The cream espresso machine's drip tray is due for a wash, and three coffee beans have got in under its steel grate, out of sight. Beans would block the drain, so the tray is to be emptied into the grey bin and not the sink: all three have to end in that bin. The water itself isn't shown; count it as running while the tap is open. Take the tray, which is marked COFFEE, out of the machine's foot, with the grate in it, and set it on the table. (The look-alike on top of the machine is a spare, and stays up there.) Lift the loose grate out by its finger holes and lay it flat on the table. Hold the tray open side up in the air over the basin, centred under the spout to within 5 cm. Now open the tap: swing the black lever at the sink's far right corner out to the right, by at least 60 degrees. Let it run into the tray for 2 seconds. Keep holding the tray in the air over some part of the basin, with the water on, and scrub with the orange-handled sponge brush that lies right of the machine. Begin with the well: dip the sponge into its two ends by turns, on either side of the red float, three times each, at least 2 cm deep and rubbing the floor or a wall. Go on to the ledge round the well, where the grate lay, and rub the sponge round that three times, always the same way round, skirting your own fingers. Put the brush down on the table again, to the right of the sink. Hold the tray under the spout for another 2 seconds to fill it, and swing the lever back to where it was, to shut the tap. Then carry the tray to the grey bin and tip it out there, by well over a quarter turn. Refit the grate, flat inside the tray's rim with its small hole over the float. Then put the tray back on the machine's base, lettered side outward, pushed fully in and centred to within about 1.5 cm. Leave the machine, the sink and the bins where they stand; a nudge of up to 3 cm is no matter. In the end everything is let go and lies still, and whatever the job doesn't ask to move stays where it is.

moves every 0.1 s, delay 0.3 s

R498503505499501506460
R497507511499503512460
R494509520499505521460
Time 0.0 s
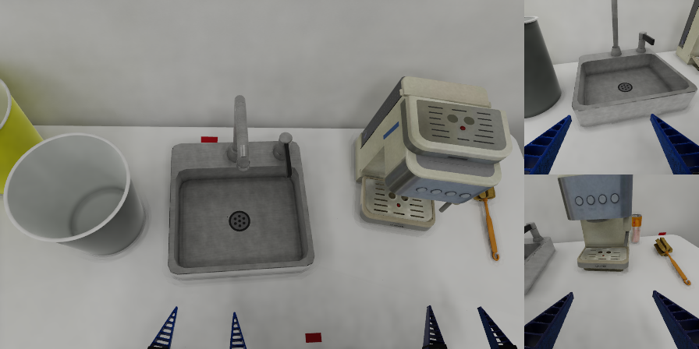C565 R610675261501521598600503499104e608605150 L490673259507525597600505492103e483605145

R492513525498506527467
R490513527498506528480
R490514528498507529493
R491515527498507529500
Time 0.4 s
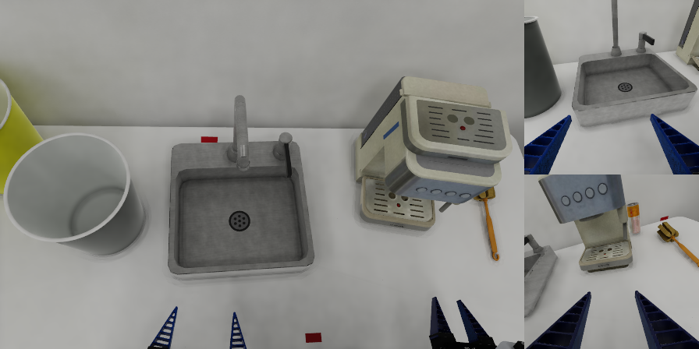C565 R609678265502524597597521493059e610608151 L490673259507525597600505492103e483605145

R491516527498506529500e514524519
R491516527498506529500e515524521
R490516527498506529500
R490516527497506529500
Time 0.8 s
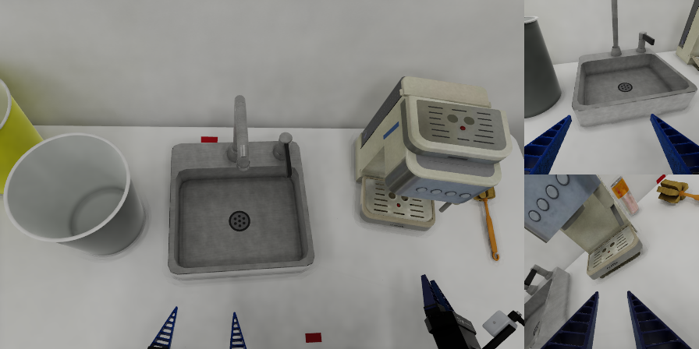C565 R605685278500530595574564480039e614619159 L490673259507525597600505492103e483605145

R491516527497506529500
R495516532498507528500
R497519536497508527500
R501516534497506521500
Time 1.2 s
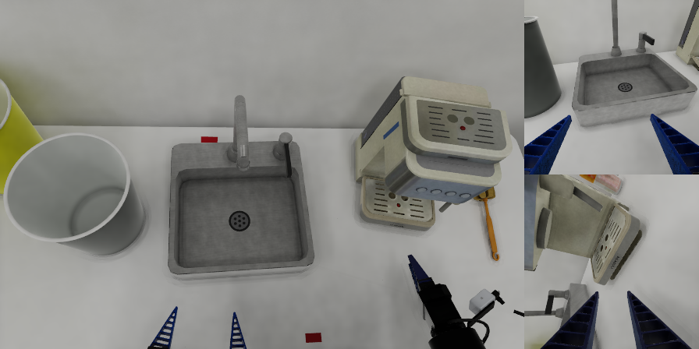C565 R601691289495534594536588470039e618628168 L490673259507525597600505492103e483605145

R504512530498505515500
R504507516499503507500
R501502505
hold
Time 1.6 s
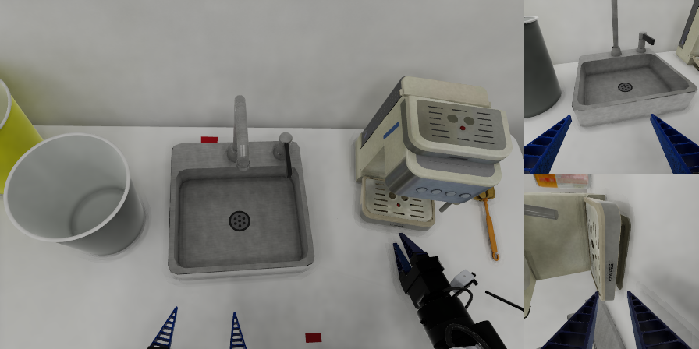C565 R599698302492537593499593463039e621636180 L490673259507525597600505492103e483605145

hold
hold
R501501508
R503502516
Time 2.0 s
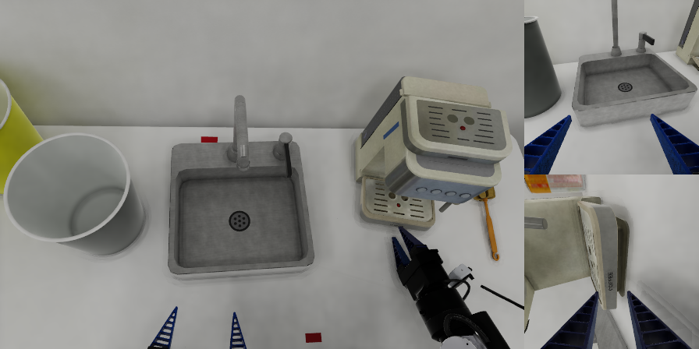C565 R600699305492537593495593463039e621638184 L490673259507525597600505492103e483605145

R505502520
R505503519
R503502511
R501500503
R500501500
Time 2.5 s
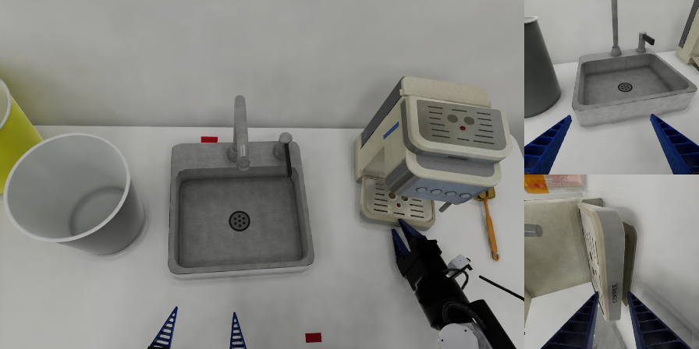C565 R601700311492537593495593463039e621640188 L490673259507525597600505492103e483605145

hold
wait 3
R500500500500500500461
R500500500500500500461
R500501499500500500475
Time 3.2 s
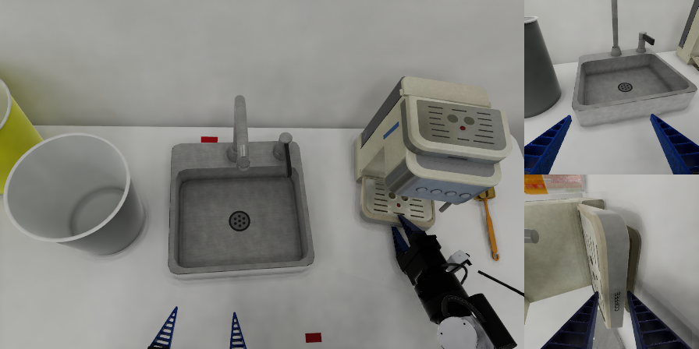C565 R601700313492537593495593463039e621641190 L490673259507525597600505492103e483605145

R500502499500500500475
R500502499499500500475
hold
hold
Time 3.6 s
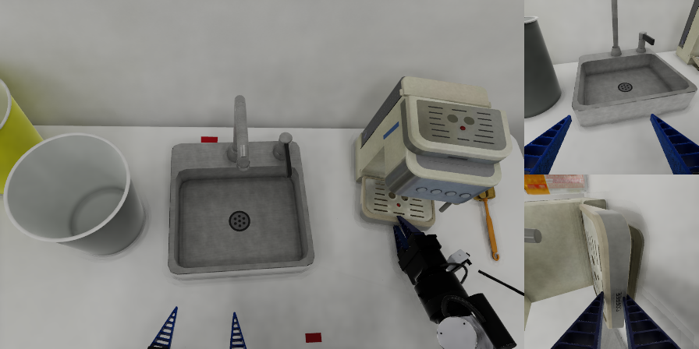C565 R601700313492536593495593463026e621641190 L490673259507525597600505492103e483605145

R499494493505499499490
R498488487510498498490
R493492463507492499477
R489494444502487499478
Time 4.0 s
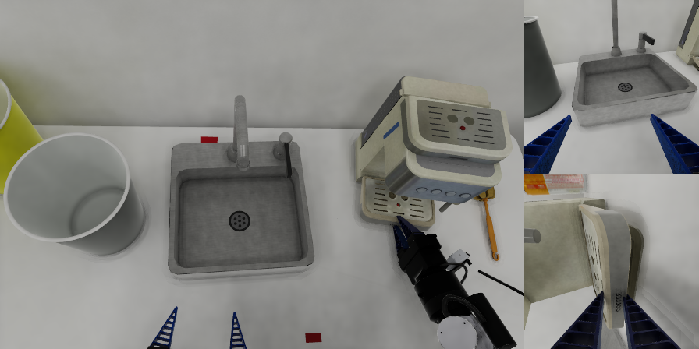C565 R601699313492535593495593464025e622640189 L490673259507525597600505492103e483605145

R487495436501486499478
R484492438502486500478
R474494441501482500490
R465495445501478501490
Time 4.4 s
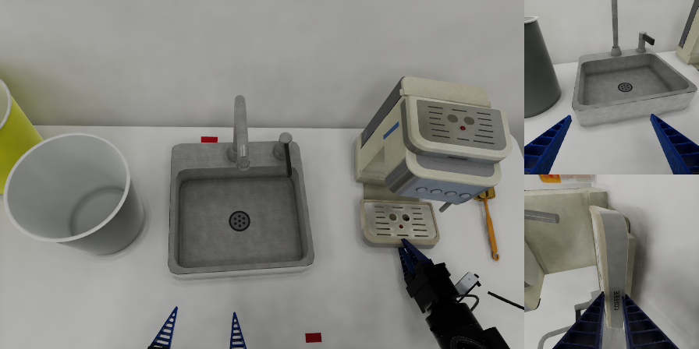C565 R600697296481529594500596470023e640631187 L490673259507525597600505492103e483605145

R454496457500475501490
R448499467500474500490
R461502483499483500490
R479510493497491499490
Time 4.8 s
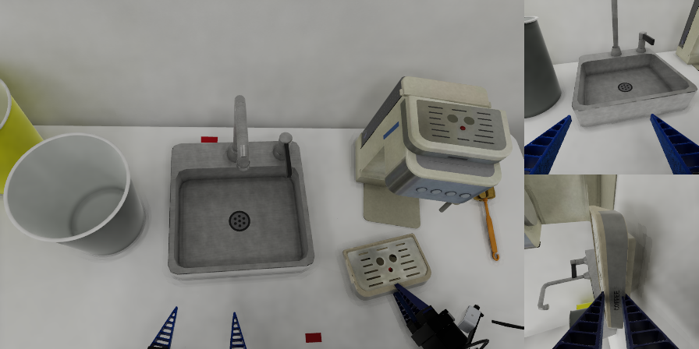C565 R589696271456529585508596472023e652621187 L490673259507525597600505492103e483605145

R491504499499496500490
R497501499
R499501498
R499501498
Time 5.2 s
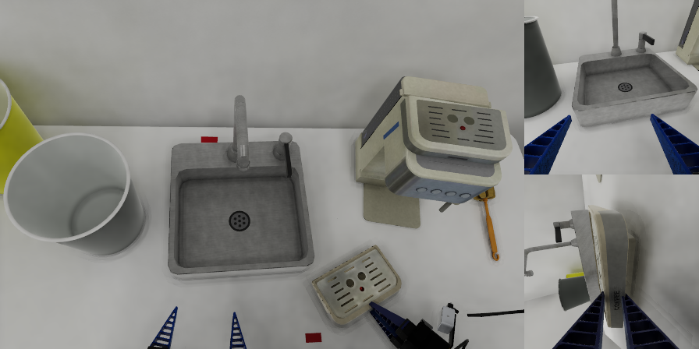C565 R577698264439532573515595471023e655621194 L490673259507525597600505492103e483605145

R499501498
R499501498
hold
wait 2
R500502500498500499516 L500500500500500500468
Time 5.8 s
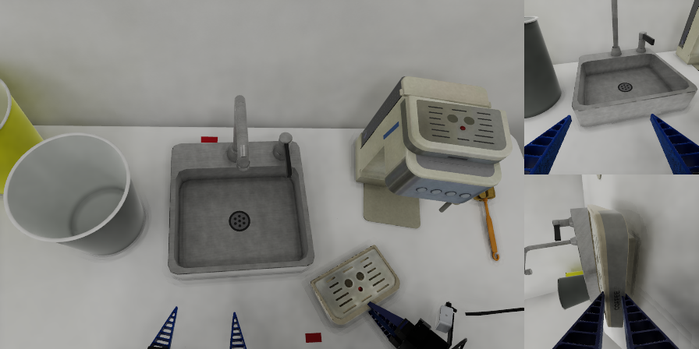C565 R576699264438532572515595472023e655622194 L490673259507525597600505492103e483605145

R500504500497500499516 L500500500500500500468
R501502501498500499512 L500500500500500500481
R500501503498500499500
R505498493 L506501499503504504500
R510496482 L511502499507507508500
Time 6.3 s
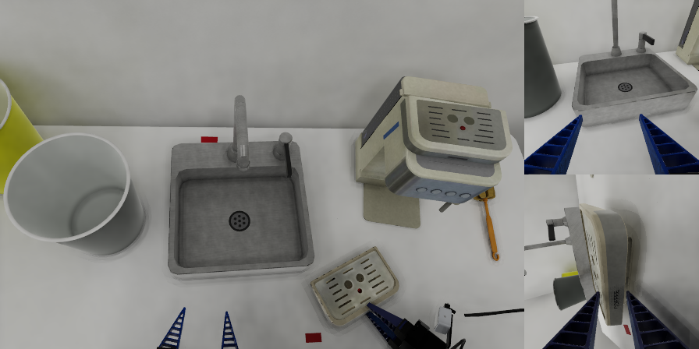C565 R576701263439535571517593469037e656621194 L490673259507525597600505492073e483605145

R507494481499493490500 L519506498511512514500
R503492488499486481500 L525508497514516518500
R498484499500483479500 L527509496515518519500
R495485501500481478500 L527509496515518520500
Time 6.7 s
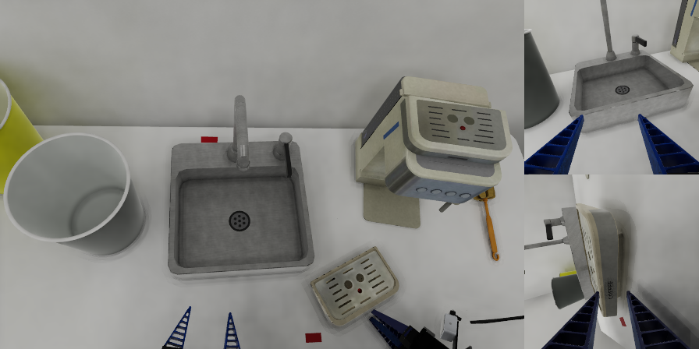C565 R579701257439539568522592467038e657618192 L494673259513518598598515485072e481608147

R494483503501481478500 L527509497516518520500
R495484503501481477500 L527509497516518519500
R494484507501481478500 L526509497515517519500
R493484511501479479500 L527508496515517520500
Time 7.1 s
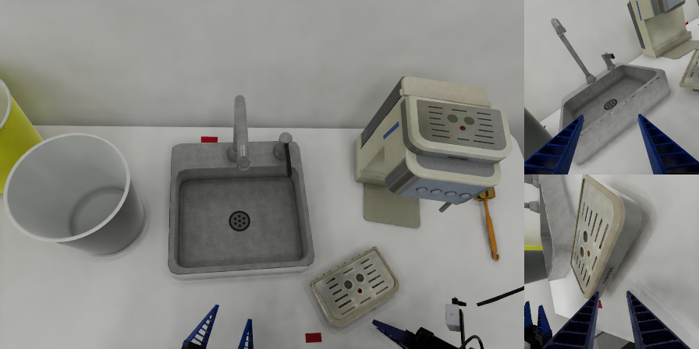C565 R579699254440561551559577477038e662610191 L505676258535504594581549468072e477617153

R490484522502477480500 L527507496516518520500
R487485529503476481500 L526507497516518519500
R485485532502476481500 L526508497516518519500
R485485532500476480500 L527507497516518520500
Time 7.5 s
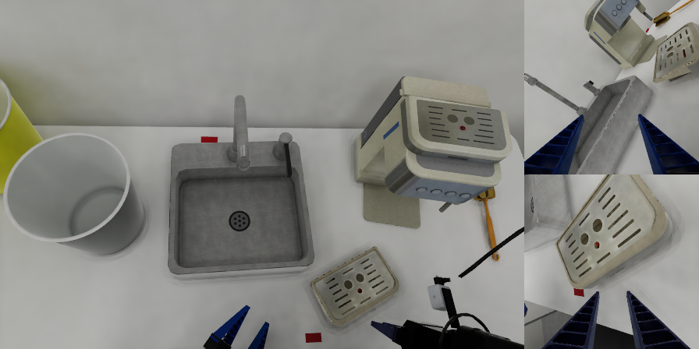C565 R578696255452581534586551499038e661614198 L517679257558499581552578465072e473624161

R486485534499479478500 L527507497516518520500
R487484535499482476500 L527506497516518519500
R488486528499486481500 L535513503514516517500
R490489522499490486500 L542520509512513514500
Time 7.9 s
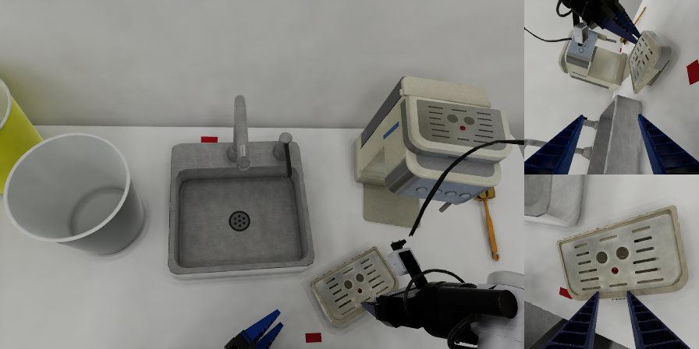C565 R574692266470593520592523530038e652626227 L528683255578504563515596476072e468628169

R495495510500495493500e487483534 L537519511507507507500
R497497504e504480522 L527518511502502502500
R502498501 L514512505e517511505
R498497500 L504504501e509504499
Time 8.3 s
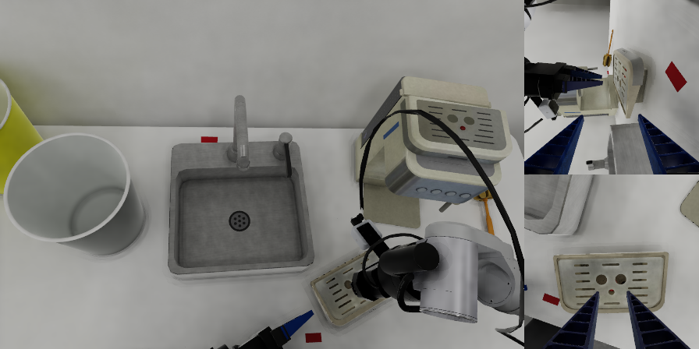C565 R570688276491599515589501546038e634628251 L543689258587513547489599493072e466633177

R498497500 L498501501
R499498500
hold
hold
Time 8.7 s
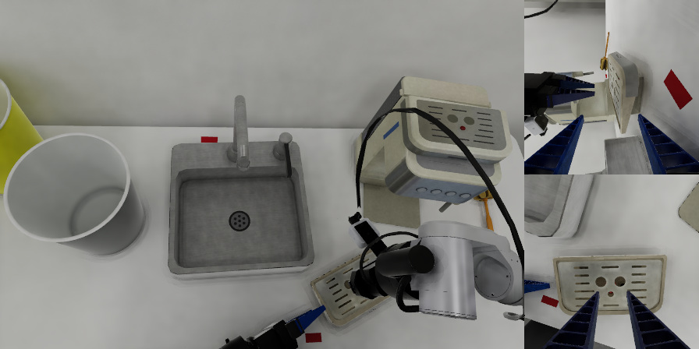C565 R570688276493598516588499547038e635624256 L548693260588514546488599494072e471637180

hold
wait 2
R499509499500500500486
R499519498500501500486
R501523496499501499492
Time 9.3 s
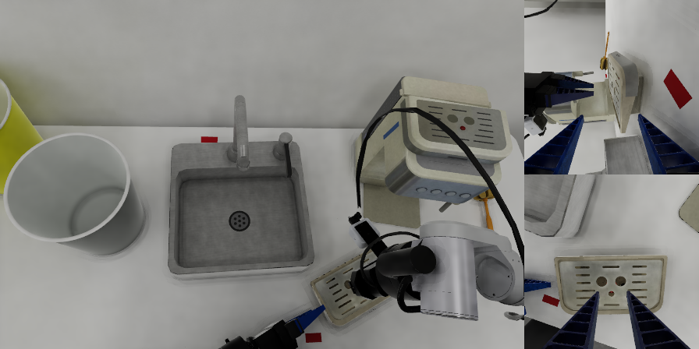C565 R570687276492598516588500547038e635624256 L548693260588514546487599494072e471637180

R501522496e501498501
R501519498e502496503
R503515500
R502509500
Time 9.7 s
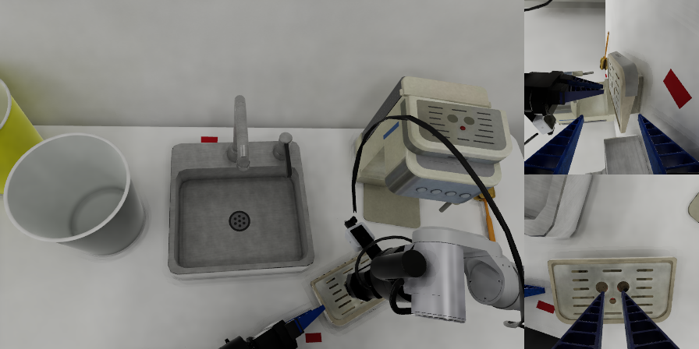C565 R569694276492598516588500547024e635625255 L548693260588514546487599494072e471637180

R501504499
hold
hold
R500501500500500500476
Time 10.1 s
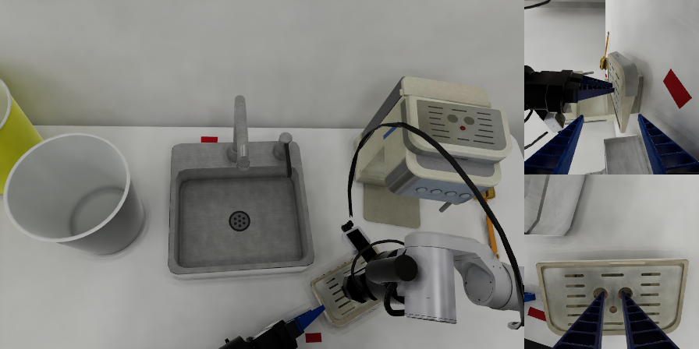C565 R569699276492598516588500547024e635625255 L548693260588514546487599494072e471637180

R500501500500500500476
R500501500500501500488
R500501500500501500488
R501501499500500500488
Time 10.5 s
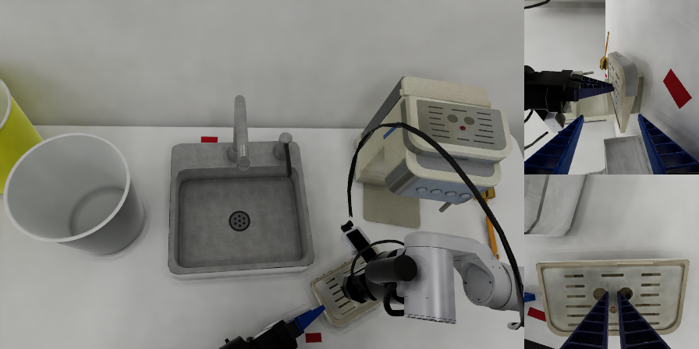C565 R569699276492598516588500547013e635625255 L548693260588514546487599494072e471637180

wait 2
R500497500
R500494501
R503480500
R507468500
R530478500501503501490
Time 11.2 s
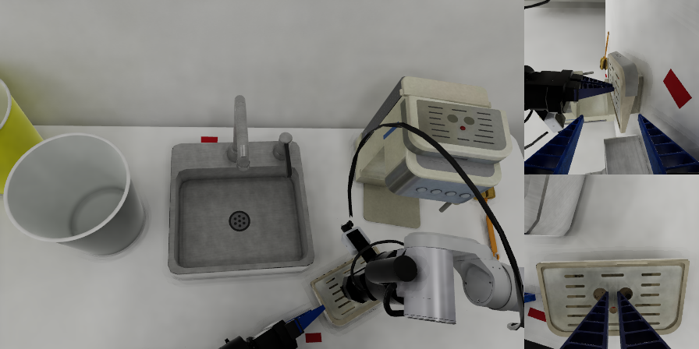C565 R569698276492598516589500546013e636624255 L548693260588514546487599494072e471637180

R553492498501506501490e549471481
R565501494499506499490e554466470 Le507501496
R564502495500505500490 Le508502496
R565504494500507500490 L506498504
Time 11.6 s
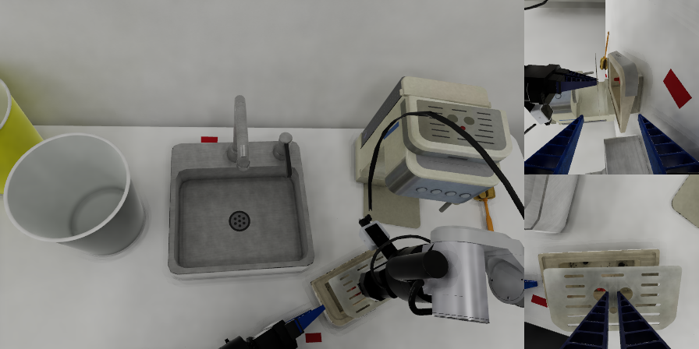C565 R578690276492598516590500543013e644619253 L548693260588514546487599494072e471637180

R565504493499507500490 L513499505
R559511495500506500490 L518498506
R556519497500506499490 L518498507
R535530496499503499490 L518498507
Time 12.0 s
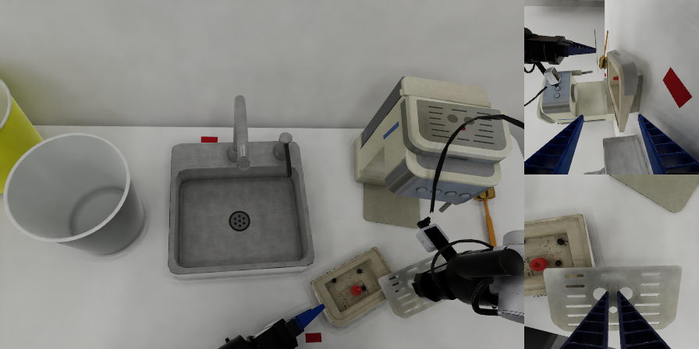C565 R606692275494598516594500535013e663604241 L549693261587514547487599494072e473638180

R516537499 L518498506
R503528498e494523493 L511498503
R502516499e496515494 L504499501
R501506501
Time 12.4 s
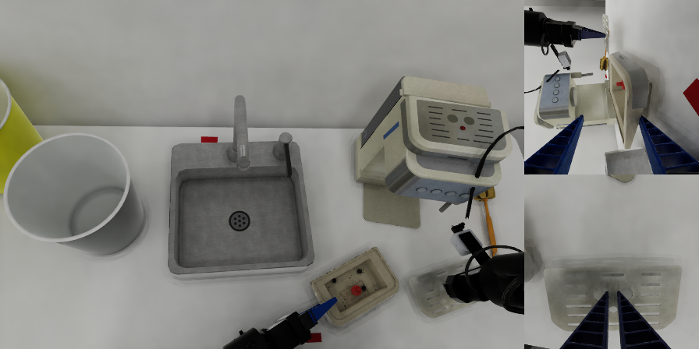C565 R623699275495598517595499530013e670595232 L554693264587514547487599494072e475640182

hold
hold
hold
hold
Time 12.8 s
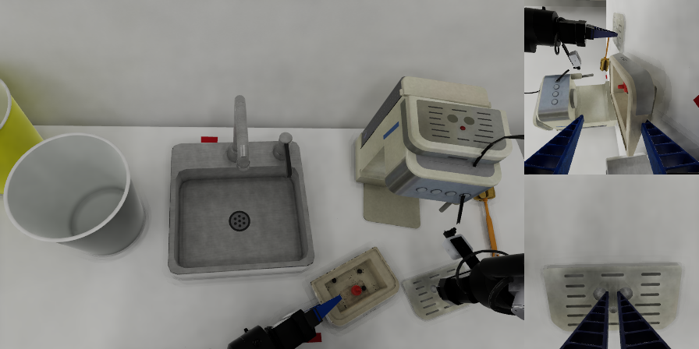C565 R624708274495599516595500530013e668602230 L557693265587514547487599494072e476640183

hold
hold
hold
hold
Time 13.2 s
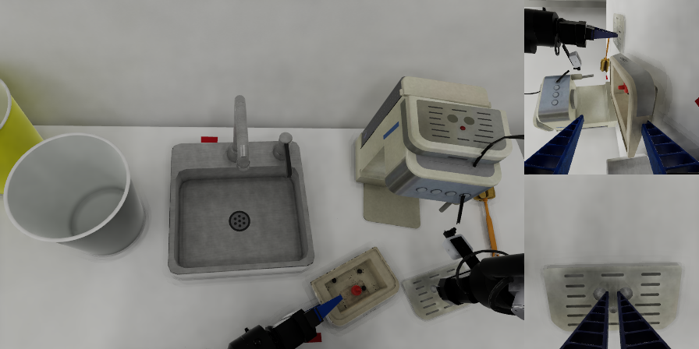C565 R624708274495599516595500530013e668602230 L557693265588514546487599494072e477640183

R500500500500501500514 L500500500500501500460
R499500500500501500511 L500500500500501500460
R499500500500500500507 L500500500500500500460
L501500500500500500461
L501499500500500500474
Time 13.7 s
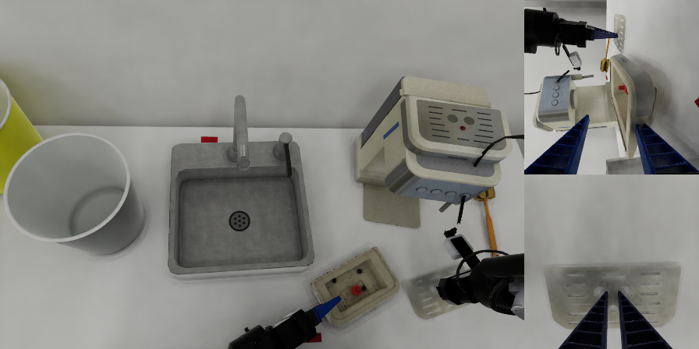C565 R624708274495599516596500529019e668602230 L557693265588514546487599494048e477641183

L500499500500500500492
L501499500500501499492
L501499500500501499492
hold
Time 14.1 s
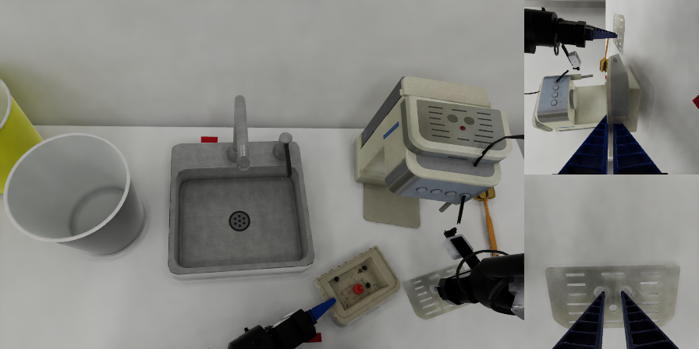C565 R624708274495599516596500530023e668602230 L557693265588514546487599494008e477641183

hold
hold
hold
hold
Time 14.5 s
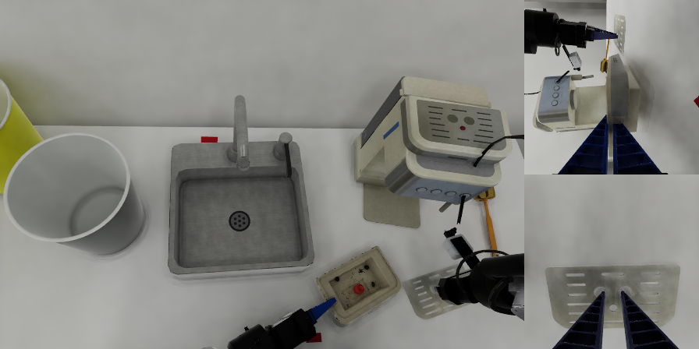C565 R624708274495599516596500529023e668602230 L557693265588514545488599494008e476640183

hold
L499488499501500498492
L498476499502500496493
R499486500 L493462501503499494492
R497473500 L486454503504497492492
R475468505505499501500 L472462509504492494492
R453469507508498502500 L460474514503489497492
R438475507509497504500 L453486517501487499492
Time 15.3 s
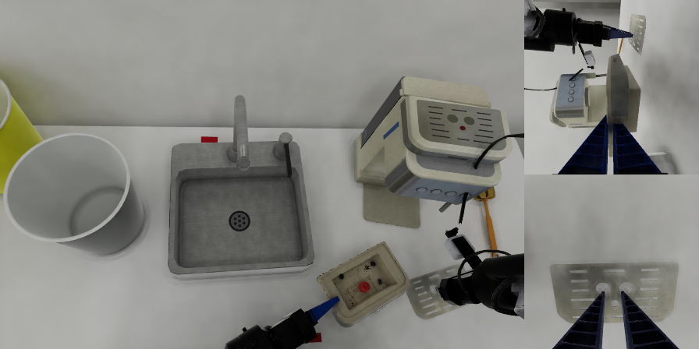C565 R624704274495599516596500529023e668601231 L555681265588506547495600497008e474638180

R436481510510497504500 L451492519501486500492
R436483512509497504500 L450494519501485501492
R438482518510498503500e462545519 L450494519500485501492
R443480527511500503500e458539523 L450495520500485500492
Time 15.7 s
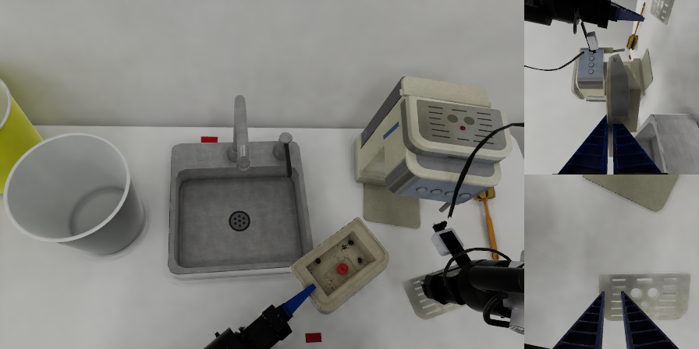C565 R605693276492596527595499531023e665606234 L539671270580500560500600500008e473634172

R445480531509501504500 L450496522500485500492
R454480542510501502500 L453499526500484501492
R459480547510502502500 L454501530500483501492
R463480550509503502500 L459503535500483501492
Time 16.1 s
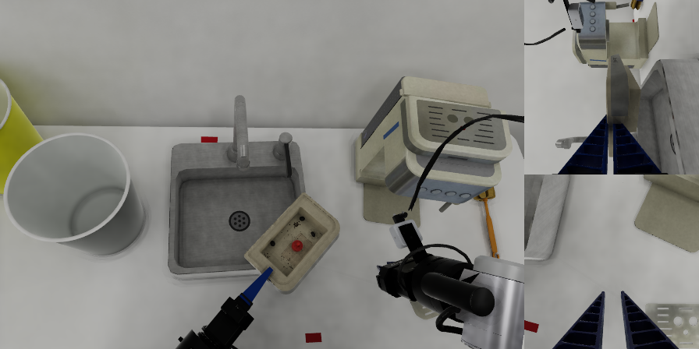C565 R579685284486590541595500532023e649622243 L518668278565499576501600500008e474631168

R465480552509504502500 L462505539500483501492
R461481550511503502500 L472504533500486500492
R456483545511501503500 L479504526500489500492
R450488535512498503500 L489503513500494501492
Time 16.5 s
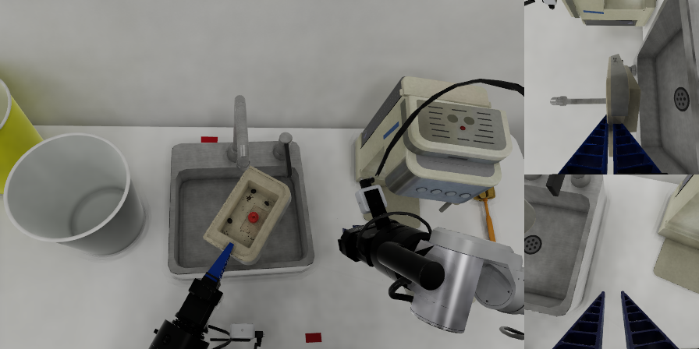C565 R560676303484583553596500529023e631627255 L500669290545500589500600500008e478634170

R446490530514497503500 L495501504
R455495520510497502500 L497501500
R469497515507498501500 L498500500
R486499509504499500500 L498500500
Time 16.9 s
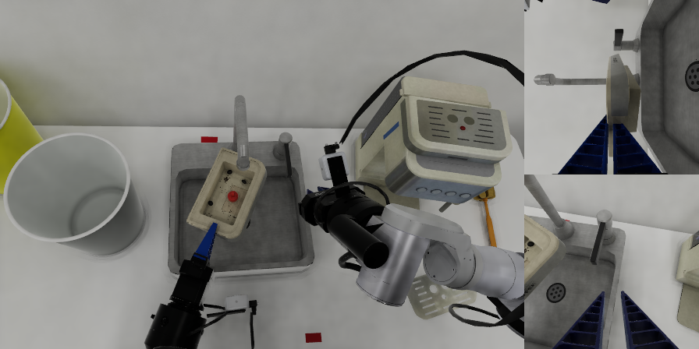C565 R539669320479571567596500529023e616626262 L493670298534500594500600500008e482638174

R497501502 L498500500
R502501501
R502501501
R502501501
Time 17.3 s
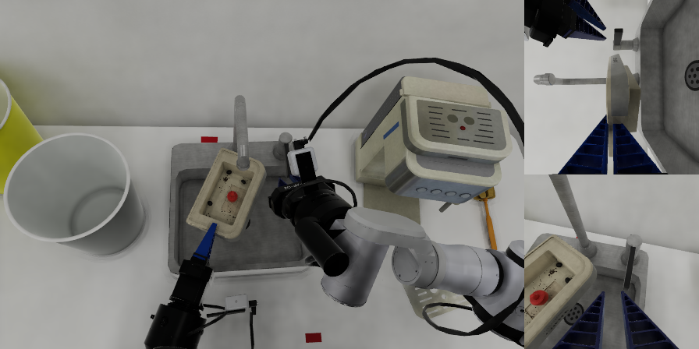C565 R527667324476564573595500532023e606626263 L493670298534500594500600500008e482638174

R502501501
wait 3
R499508507500501500477
R498516514500501500477
R499520517499502500491
R501521519500503500500
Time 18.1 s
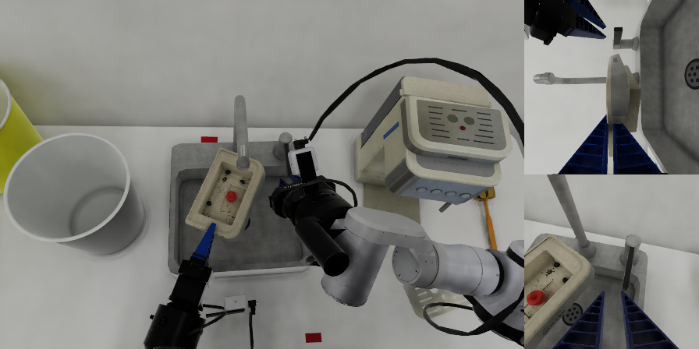C565 R527668325476564573595500532017e606626263 L493670298533500594499600500008e482638174

R511512513500508500500
R524504506500513499500e499498502
R527501505500514500500e501497503
R526500507500512499500
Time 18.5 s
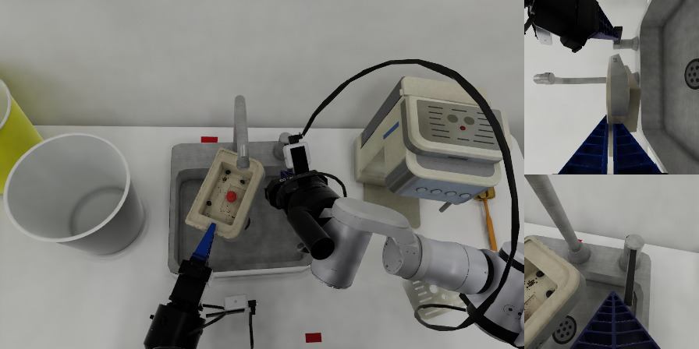C565 R527675331479564574596500528000e604626263 L493670298533500594499600500008e482638174

R525500511500512499500
R524499515500512500500
R519499517500510500500
R517499519500509500500
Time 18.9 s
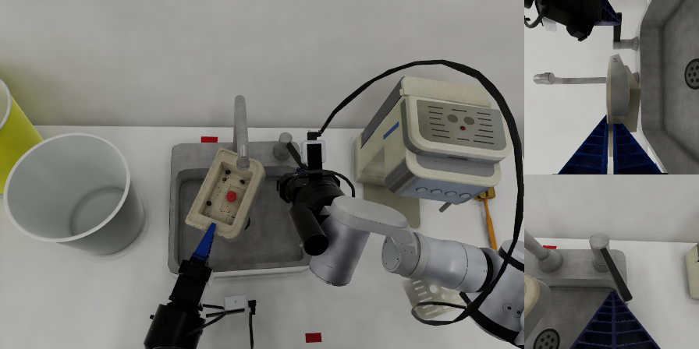C565 R538676334493564576600500510000e604626263 L493670298533500594499600500008e482638174

R514499518500507500500e496489510
R512499518500506500500e497488511
R504490500501503499500
R495484481
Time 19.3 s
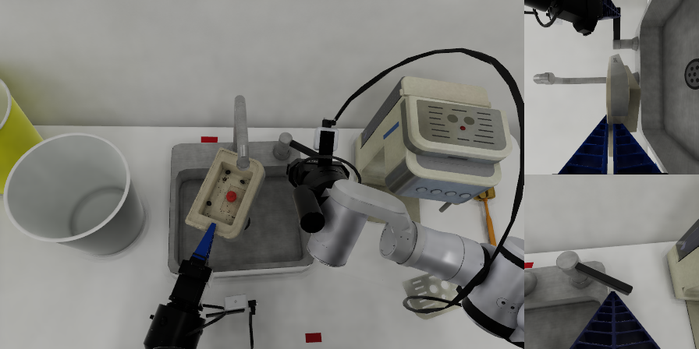C565 R545676341503565576600500496000e602625265 L493670298533500594499600500008e482638174

R502490466503500500500
R519499460506502500500
R533513454504499500500
R536520453503494500500
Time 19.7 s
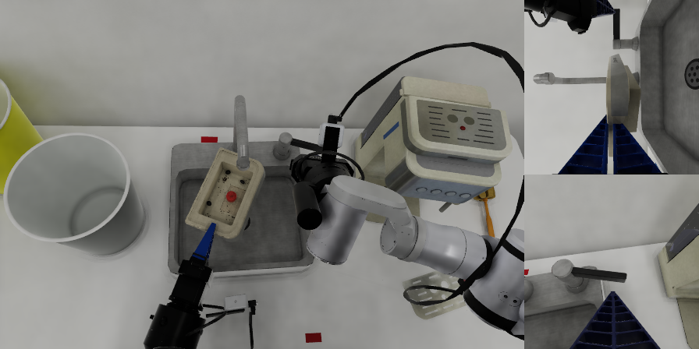C565 R547672339508563577600499491000e604623266 L493670298533500594499600500008e482638174

R536518446500489499500
R528513440497484500500
R534509446498487501500e562494459
R544510453500492501500e559488453
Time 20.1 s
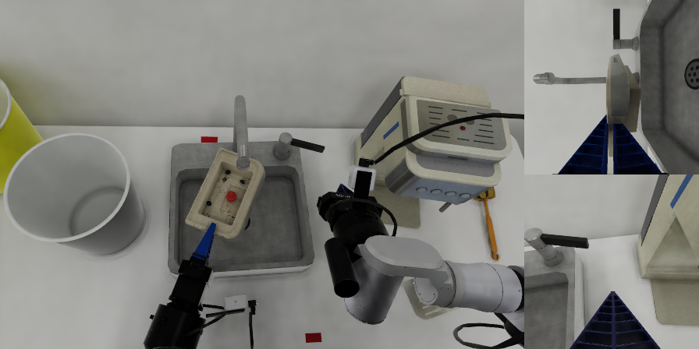C565 R562677322505558582600499495000e622629257 L493670298533500594499600500008e482638174

R554512464501498501500
R559512473502502500500
R562510482504505499500
R564511486505507500500e528477461
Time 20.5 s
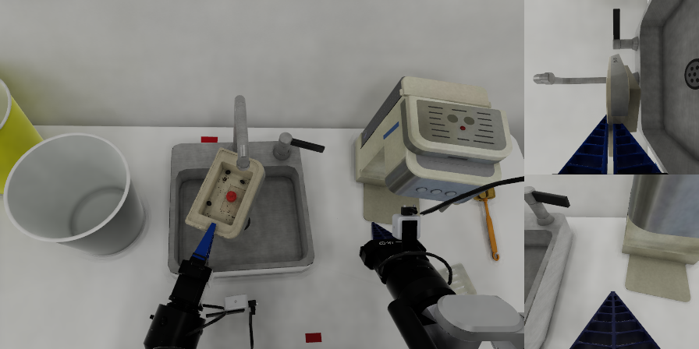C565 R580681303493557582600499510000e647625242 L493670298533500594499600500008e482638174

R566512490505508499500e522478462
R568513490504509499500
R567511497504507499500
R568512501504505499500
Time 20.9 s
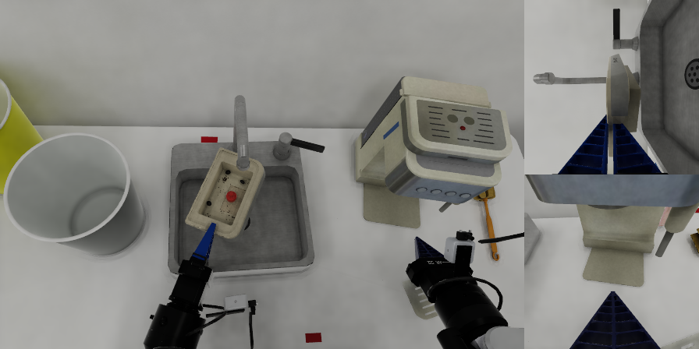C565 R606685297498551586600500502000e663614228 L493670298533500594499600500008e482638174

R567511511503502499500
R566512516e507483493
R563509525501498498500e504488497
R562510528500497498500
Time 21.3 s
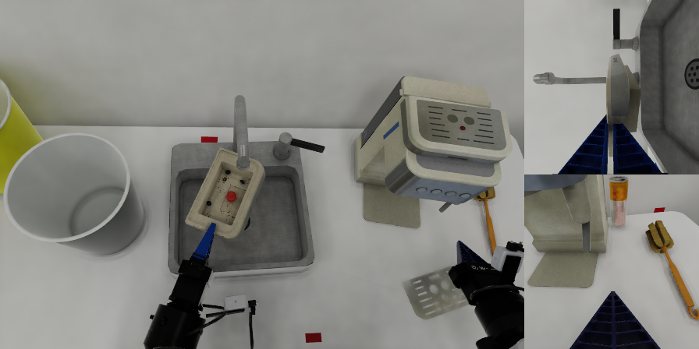C565 R634690298505546589600501493000e669604221 L493670298533500594499600500008e482638174

R550507525500497498500
R538504520500498498500
R519503510
R506499505
